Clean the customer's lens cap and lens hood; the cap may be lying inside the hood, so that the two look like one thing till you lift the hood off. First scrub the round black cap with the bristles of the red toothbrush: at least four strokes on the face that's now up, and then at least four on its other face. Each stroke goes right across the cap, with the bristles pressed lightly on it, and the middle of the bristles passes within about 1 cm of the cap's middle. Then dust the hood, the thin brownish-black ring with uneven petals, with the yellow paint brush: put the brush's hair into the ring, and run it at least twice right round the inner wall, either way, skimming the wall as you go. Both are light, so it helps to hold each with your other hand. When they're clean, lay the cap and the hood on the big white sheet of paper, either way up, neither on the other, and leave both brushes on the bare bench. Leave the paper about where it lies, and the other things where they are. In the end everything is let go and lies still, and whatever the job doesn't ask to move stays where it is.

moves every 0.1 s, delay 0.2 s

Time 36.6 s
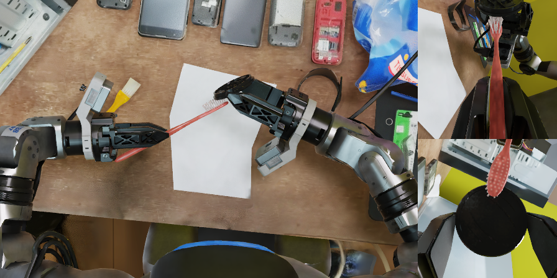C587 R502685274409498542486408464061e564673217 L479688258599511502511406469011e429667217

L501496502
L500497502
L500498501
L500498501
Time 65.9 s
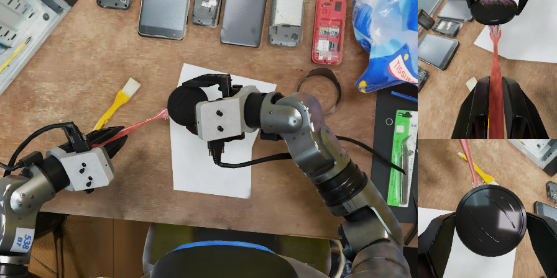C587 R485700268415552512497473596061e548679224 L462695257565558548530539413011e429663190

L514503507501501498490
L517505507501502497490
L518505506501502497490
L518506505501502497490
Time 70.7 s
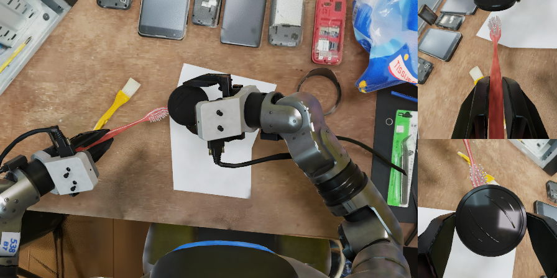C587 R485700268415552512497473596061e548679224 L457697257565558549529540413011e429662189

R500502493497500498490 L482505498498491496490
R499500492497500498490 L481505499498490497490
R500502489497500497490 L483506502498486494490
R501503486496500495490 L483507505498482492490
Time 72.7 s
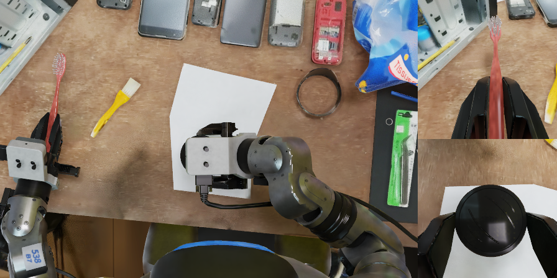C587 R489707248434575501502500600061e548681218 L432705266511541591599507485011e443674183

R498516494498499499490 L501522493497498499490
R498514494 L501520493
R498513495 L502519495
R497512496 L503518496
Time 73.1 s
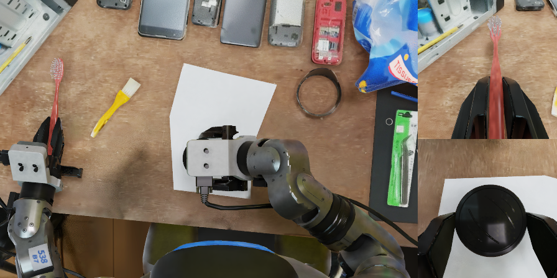C587 R490713248436576501503502600061e548681217 L431710264507540591599505491011e445675183

R497508497 L505515497
R497505497 L505512497
R497502497500499501522 L505508498498501499524
R497500497499499501522 L505507498498501499524
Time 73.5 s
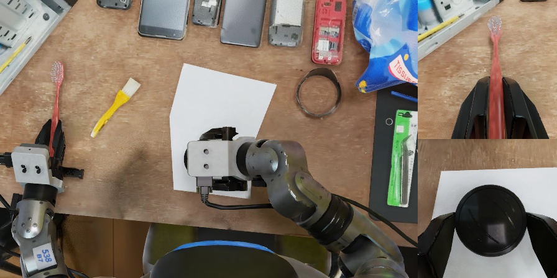C587 R490716247436577500502502600061e548681216 L430713264506540591599505491011e446677184

R498500496499500501518 L505506498498501499518
R498500496 L505506498
R498499497 L505506498
R498499498 L504505498
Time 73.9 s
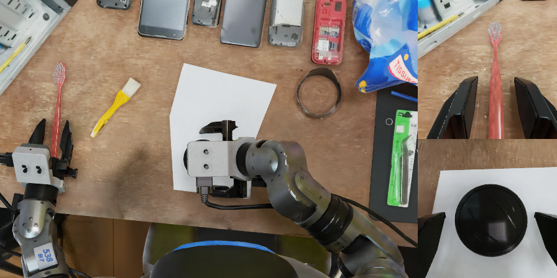C587 R490717247436577500503502600081e548681215 L431714264506540591600505491033e446677184

R498499498 L502504498
R498489499 L501493499
R499478499 L500483499
R500472500 L501473506
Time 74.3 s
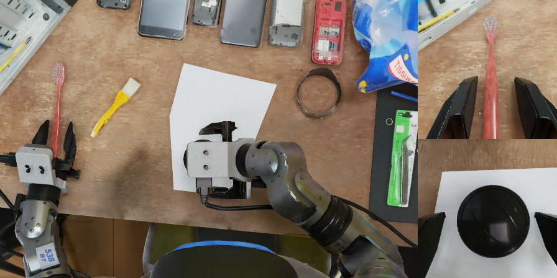C587 R489715247435576500502502600081e547681216 L432715263508542591599504490033e446676184

R502471500 L499470512
R503483500 L499479510
R503493500 L498490504
R502500501 L498497500
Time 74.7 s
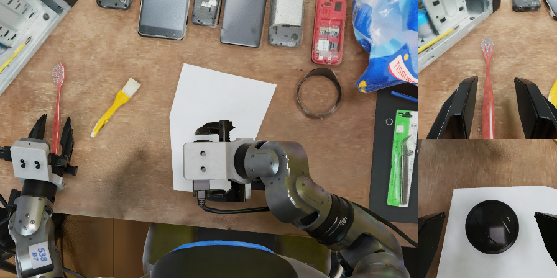C587 R489706246434575499502502600081e547681219 L433706266509542590599504488033e444675183

R502501502 L498497500
R502501502 L498497500
R502501502 L498498500
R501500502 L498498500
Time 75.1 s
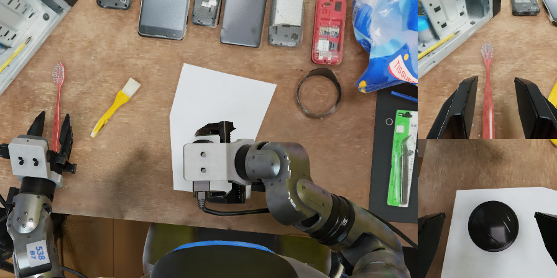C587 R489706246434575499502503600081e547681219 L433706266509542590599504489033e444674183

L499498500
hold
hold
hold
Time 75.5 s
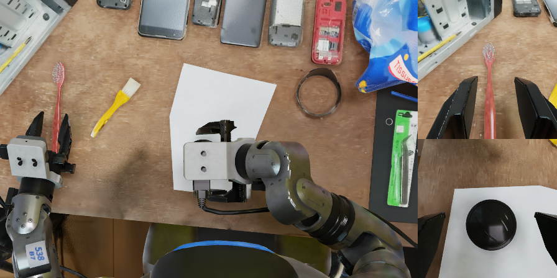C587 R489706247435576500502502600081e547681220 L432705266508541591599504489033e443674183

hold
L505500502499505500500e496499502
L520500503495518501500e487494507
L537501502491532502500e477489513
L546504495486539502500e472484517
L543504488485537501500e475484518
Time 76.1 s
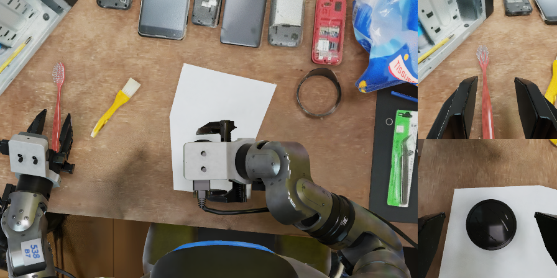C587 R489706247435576500502502600081e547681220 L437705267523547585596506471033e439672185

L530505486487527500500e483488513
L516503492493513499500e493495507
L507502497497504499500
L503500500
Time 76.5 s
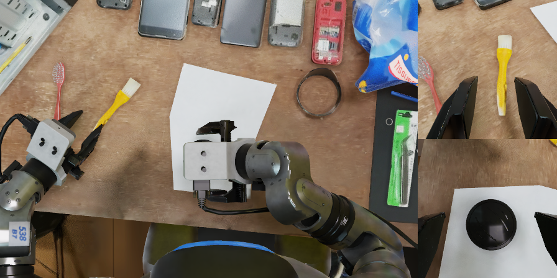C587 R489706247435576500502502600081e547681220 L448706264549558565580501439033e432667189

hold
hold
hold
R510498504501508501500
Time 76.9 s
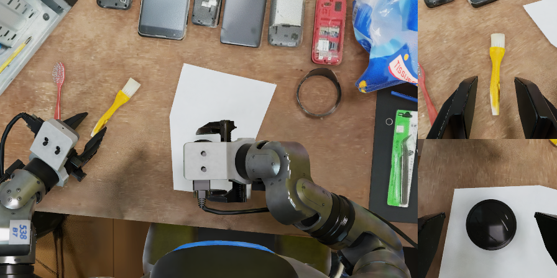C587 R489706247435576500502502600081e547681219 L449706264550559564579500439033e432667189

R519495509503516503500
R526492513505521505500
R527490516506523505500
R527489516506523504500
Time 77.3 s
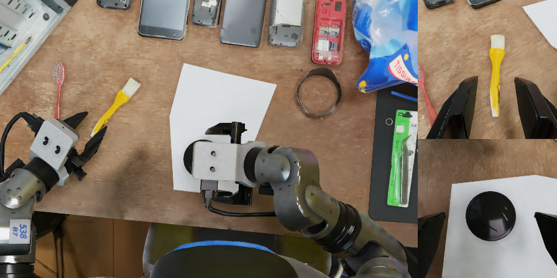C587 R494705248434574510517502599081e549681214 L449706264550558564579500439033e432667190

R528489517506523504500
R529490516505523504500
R529490515506523505500
R528491514506523505500
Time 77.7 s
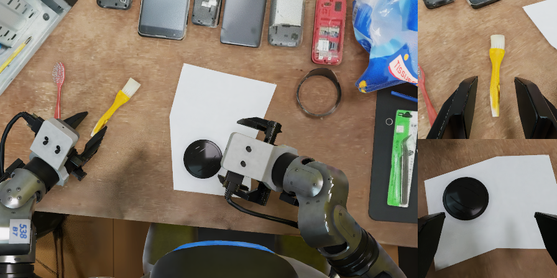C587 R504703252436570532543499590081e550681203 L449706264550558564579500439033e432667190

R527492514506522505500
R528494514506522505500
R528497513505522505500
R518498508504514503500e488498486 Le500500500
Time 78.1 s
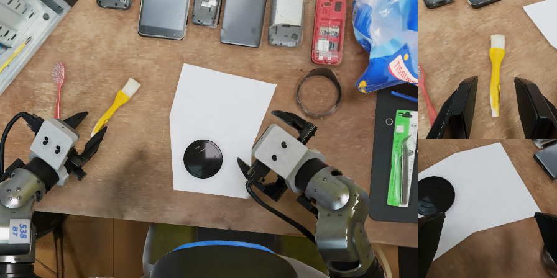C587 R513701257445564553567497574081e547680195 L449706264550558564579500439033e432667190

R508498504502506501500e497499495 Le500500500
R512501504502509501500
R511502502501508501500e498498493 Le500500500
R506501501501505501500e502498495 Le500500500
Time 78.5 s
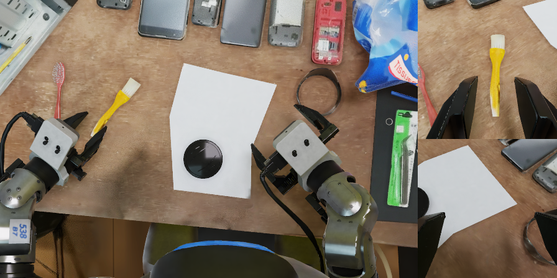C587 R518700260452561563578496563081e544680190 L449706264550558564579500439033e432667190

R511502503501508502500
R509502502501507503500e498498494 Le500500500
R506502501500505502500e502498495 Le500500500
R511503503501509502500
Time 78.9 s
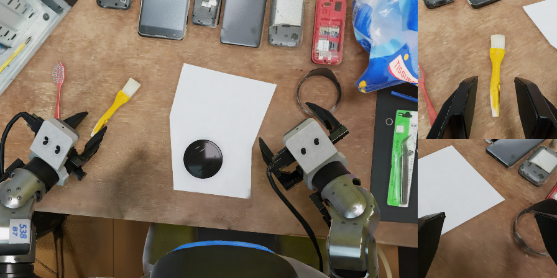C587 R522701261457559569584497554081e543679189 L449706264550558564579500439033e432667190

R509502502501508502500e499498494 Le500500500
R506501500501505502500e502498495 Le500500500
R501501498e509498498 Le500500500
R509502502501508503500
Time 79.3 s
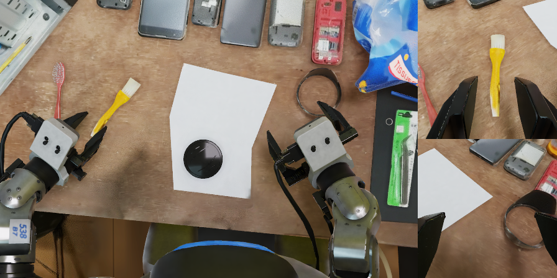C587 R525701263462557573588497548081e542679187 L449706264550558564579500439033e432667190

R509502502500508502500e499498496 Le500500500
R506502500500505502500e502498497 Le500500500
R510503501500507501500
R508502501501506502500e500498496 Le500500500
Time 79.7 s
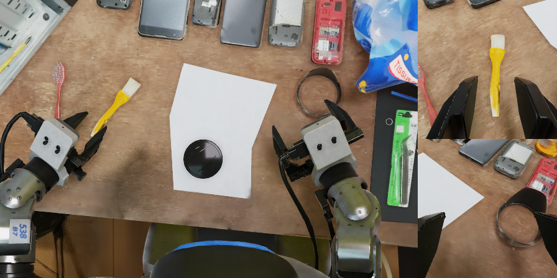C587 R527702264467556576591498541081e543678187 L449706264550558564579499439033e432667190

R512503502501510503500
R507502500501506502500e501498496 Le500500500
R510503502501508502500
R506502501501505501500
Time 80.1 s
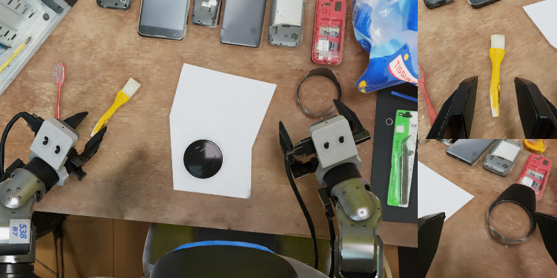C587 R530702265473554580595500532081e543678186 L449706264550558564579499439033e432667190

R504502499500503501500e501499498 Le500500500
R505501499500504501500
R504501499500503501500e503498498 Le500500500
R506502500500505502500
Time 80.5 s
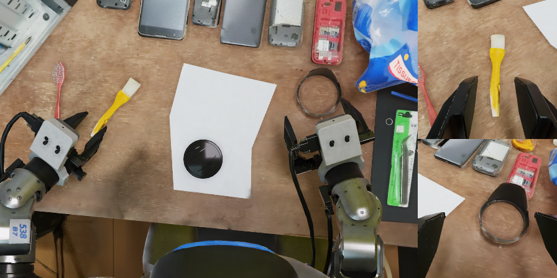C587 R532703266476553582596500528081e542678186 L449706264550558564579499439033e432667190

R504502499500503501500e504498498 Le500500500
R506502500500505502500
R506502500500505502500
R505502500500504502500e501499498 Le500500500
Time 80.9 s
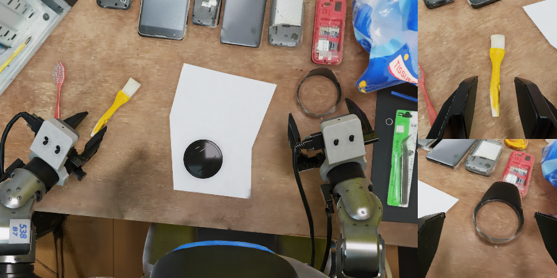C587 R534703266480552583597500523081e543678186 L449706264550558564579499439033e432667190

R506501500501504501500
R506501500501505501500
R505501500501504501500e501499498 Le500500500
R504502499500503501500
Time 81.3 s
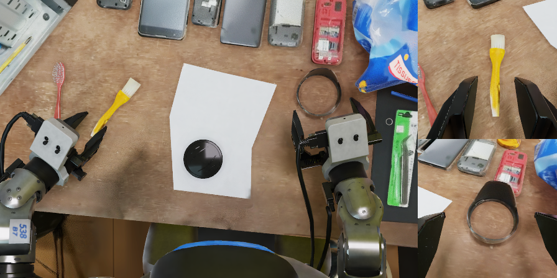C587 R535703267484551585598502517081e543678186 L449706264550558564579499439033e432667190

R502501498
R501501498
R501500498
R501501498
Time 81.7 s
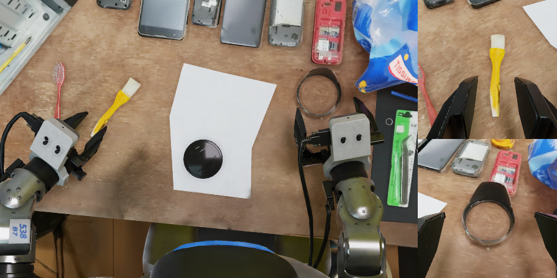C587 R536703268486550585599502515081e543678186 L449706264550558564579499439033e432667190

hold
hold
hold
hold
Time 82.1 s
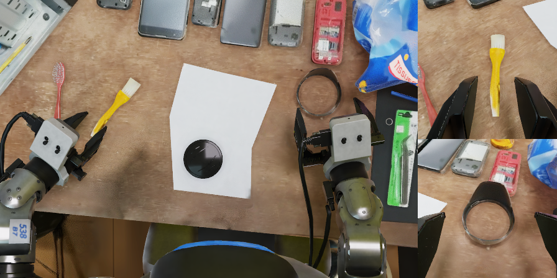C587 R536703267486550585599503515081e543678186 L449706264550558564579499439033e432667190

hold
R500505503 L501504501
R499510505 L501508502
R499515507 L502510502
R498515508 L502511501500501500500
R498511505 L502508501
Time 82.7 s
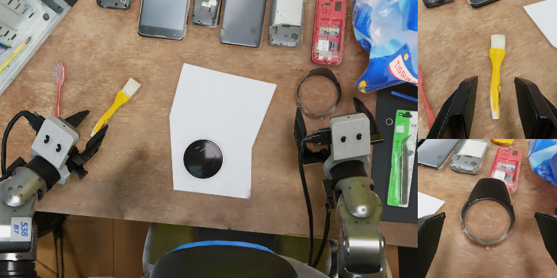C587 R537706268486551585599503515081e543678186 L450708264550558564579499439033e432668190

R498511505 L501508501
R498506504e502501504 L501506500e502503501
R497509506 L502508500
R496511506 L502509500
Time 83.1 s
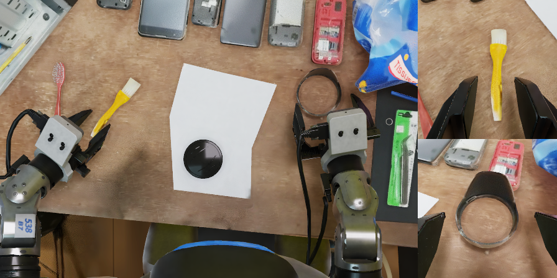C587 R537710270487551585599503514081e543679188 L450711265550558564579499438033e433670192

R495514507 L502511501
R496514507 L502511501
R496513507 L502510500
R497511506 L502509500
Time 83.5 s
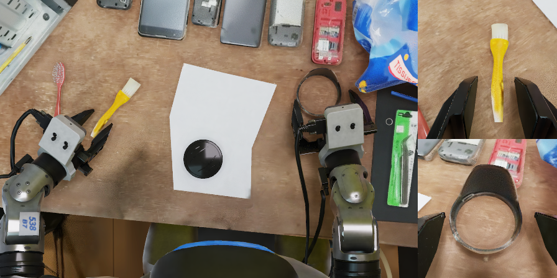C587 R536714272487551585599503514081e543680190 L450714265550558564579499439033e434671193

R498507504 L502507500
R497504503 L502505500
R497501502500499500460 L502504498500501500466
R497501502500499500460 L502504498499500500466
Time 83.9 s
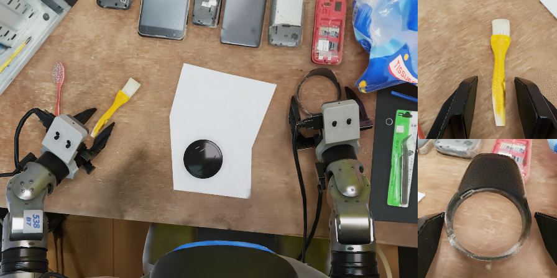C587 R536717273486551585599503514081e543680192 L450715266551557564579500438033e435672194

R497501501500499500460 L502504497498500500481
R498501501500499500460 L502504497498500500490
R497501501500499500460 L502503497498500500490
R497501500 L502503497498500500490
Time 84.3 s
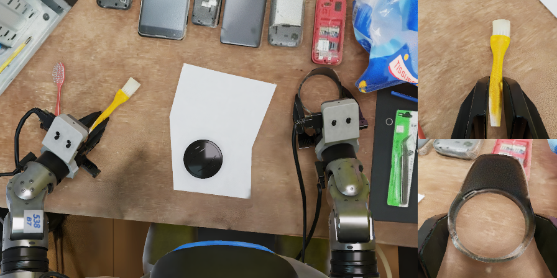C587 R536717274486550585599503514068e542681193 L450715266550557565579500438011e435673194

R498496499 L502498498
R499492499 L502493500
R499492499e504499498 L502493501e498497499
R491478498 L502476506
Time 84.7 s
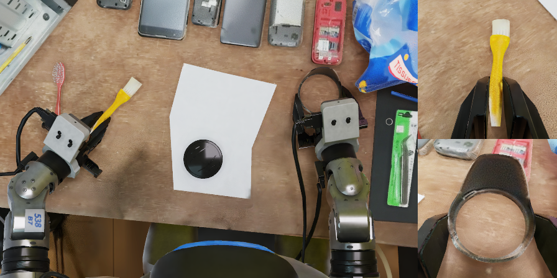C587 R536717273486551585599503514068e543680192 L451715266551559563578499438011e434672193

R483465496 L503460510
R485470497 L503464510503500499490
R493484499 L502479507504500499490
R499496500 L499491505503499499490
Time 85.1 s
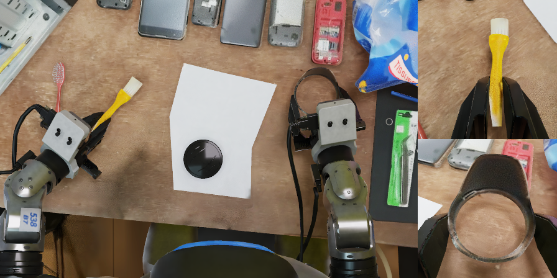C587 R532708273486551585599503515068e543680191 L453708266551560561578498437011e433670193

R499498500 L499492504503500500490
R500498501 L499493505503500500490
R499497501 L499493505503500500490
R500497501 L499494504
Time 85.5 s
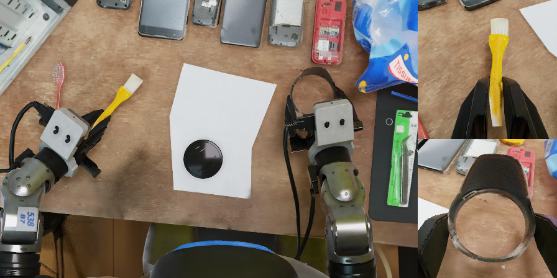C587 R532708272486551585599503515068e542680191 L453707266551560562578497438011e432669193

R500498500 L499496503
L500497502
hold
hold
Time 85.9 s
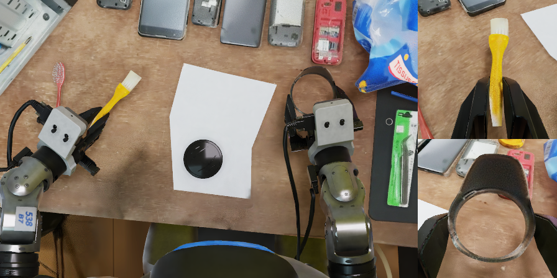C587 R532708273486551585599503515068e542680191 L452706267551558563578498438011e432669193

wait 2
R496497503504499493490 L504497501497501497490
R492493507509498487490 L509495501493503494490
R489492508511497482490 L512493500491504491490
R488492509512497481490 L513494499489504490490
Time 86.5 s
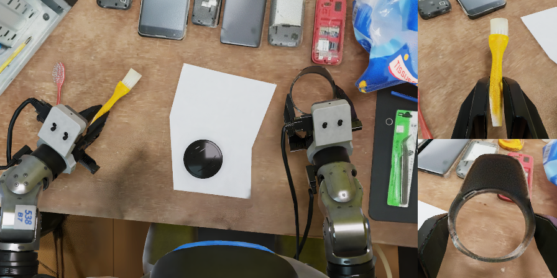C587 R531706274489547587599496515068e542680191 L453704269553558561578496437011e431669195

R488491509513496481490 L513495499489503490490
R488491509513496481490 L513495499489504491490
R492495505508497487490e504501506 L509499497491502494490e498499508
R491495506508497487490 L509499497491502494490
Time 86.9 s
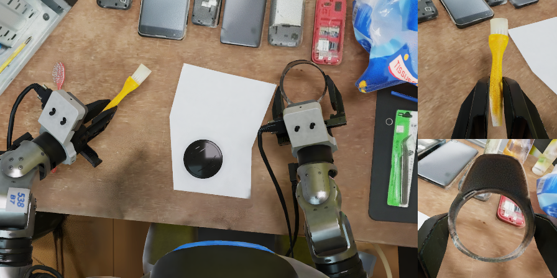C587 R527703277494535593594471517068e543680192 L458701270562558553573480435011e429668199

R490494507509497485490 L510497498490503492490
R488492508512497482490 L513494499489504490490
R488492508512497481490 L512496498488504490490
R488492508512497481490 L512496498488504490490
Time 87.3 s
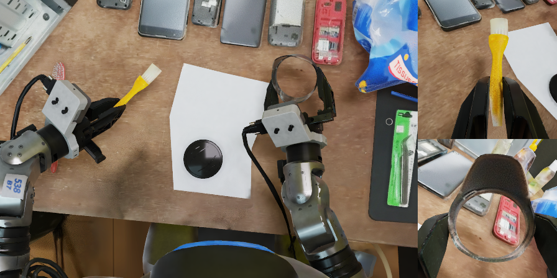C587 R524701279496525597588454515068e543681195 L461699270569557545569468435011e428668204

R488491508512496480490 L512495498488504491490
R489492508513496480490 L512495498488504491490
R489492508513497480490 L512495498488504491490
R488492508512497481490 L512495499488504490490
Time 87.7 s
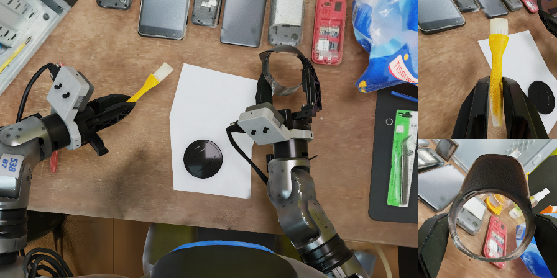C587 R520697283496511599574434510068e543682200 L466696271577553535561453436011e428667210

R488492508512497480490 L512495499488504490490
R488492508512497480490 L512494499488504490490
R489492508513497480490 L512494499488504491490
R489492508513497480490 L513494499488504490490
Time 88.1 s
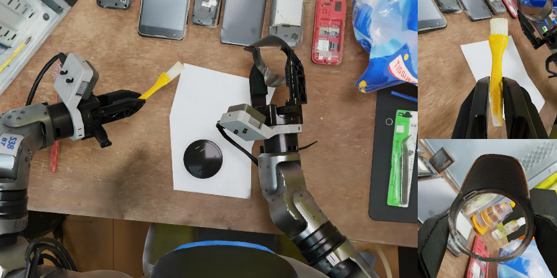C587 R516694286492497600557418502068e543683205 L470694271584548525552440439011e429667216

R489492508513497480490 L513494499489504490490
R489492508512498480490 L513494499489503490490
R490492508513498480490 L513494500489503491490
R490491509513498480490 L513493501490503492490
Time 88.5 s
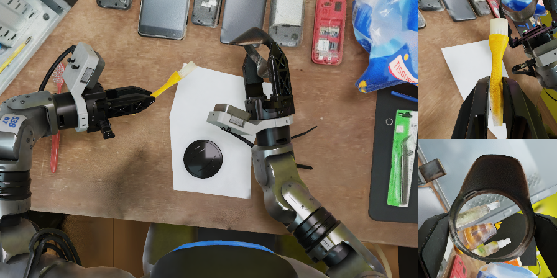C587 R512691289485484598538408490068e543683211 L474691272590541516542428445011e430667221

R489491509513497480490 L513494502492502492490
R494494506509499486490 L513496504494501494490
R499497503505500492490 L514496506496500495490
R502498502502501497490 L513497507497499496490
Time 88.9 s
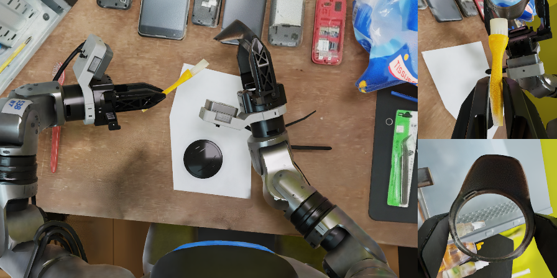C587 R508688291477474594519404478068e543682215 L478689273593534510534420451011e432667226

R501498502 L511497507498499497490
R501498503 L510497507499499497490
R502497503 L509496507499499497490
R501498502 L508496505
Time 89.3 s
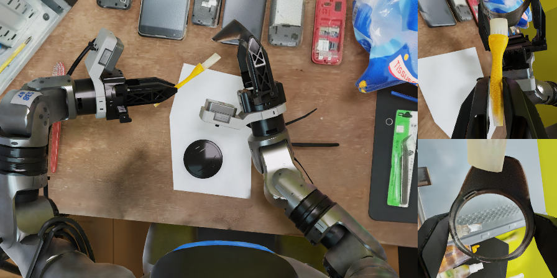C587 R508688291476474594517404478068e543682216 L482689275594531511533418453011e435669228

R501498501 L507496505
R501499501 L507497505500499498490
L507497506
L507496506
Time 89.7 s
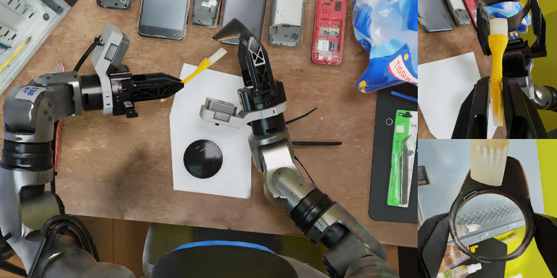C587 R508688291476473593517404477068e543682216 L484689276595530511532417454011e436669229

L507496505501499499490
L506497504
L506496504
L506497503500500498490
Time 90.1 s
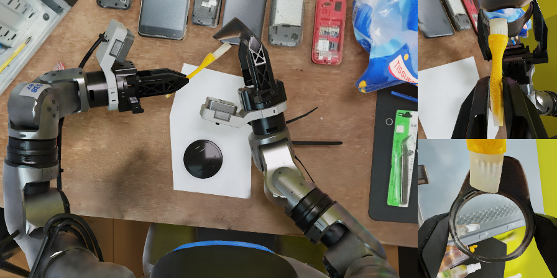C587 R508687291477473594516404477068e543682216 L486689278595530513532417455011e438670230

L507497504
L506497504500499498490
L506497504
L506496504
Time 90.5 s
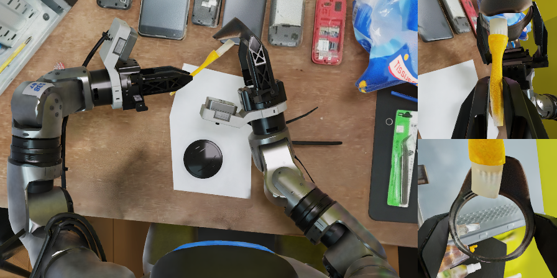C587 R508687291477473594516404477068e543682216 L487689279595529514532417455011e439671231

L507496503
L507496504501500499490
L507496503
L505496503
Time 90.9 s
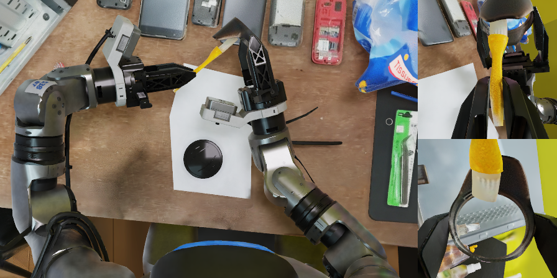C587 R508687291477473594516404477068e543682216 L488689280594529515533417455011e440671231

L504496501
L503496501
L503497501
L503497501
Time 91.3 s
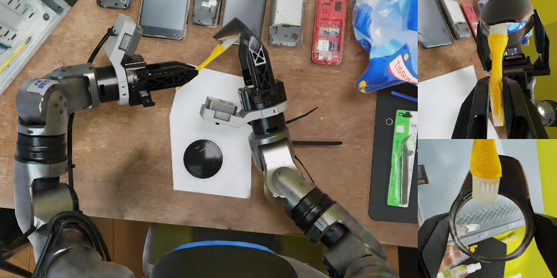C587 R508687291477473594516404477068e543682216 L489688280594529516533417455011e440672232

L503498500
L503499499
L502499499
hold
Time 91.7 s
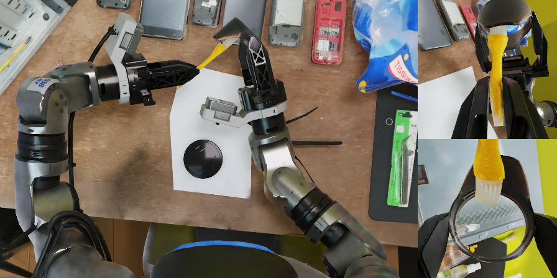C587 R508687291477473594516404477068e543682216 L489688281595528515532417455011e440672232

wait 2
L499498502501496497490
L499496504503492494490
L497494506504489492490
L496492507505489492490
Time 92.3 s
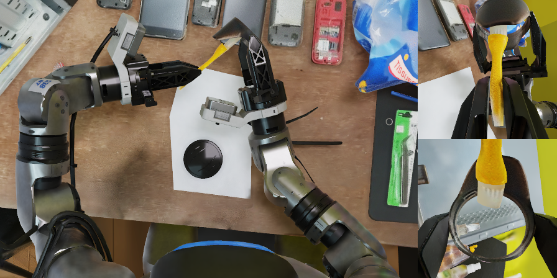C587 R508687291477473594516404477068e543682216 L490688281595525518531416455011e441673231

L497500506500494499490
L498508504494499506490
L500514501490507511490
L502517498489512512490
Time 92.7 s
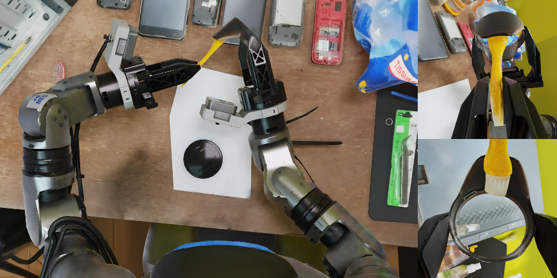C587 R508687291477473593517404477068e543682216 L489687283594522526532416457011e442674230

L504516494490517511490
L506516491491520509490
L506511490496521506490
L506508490499521504490
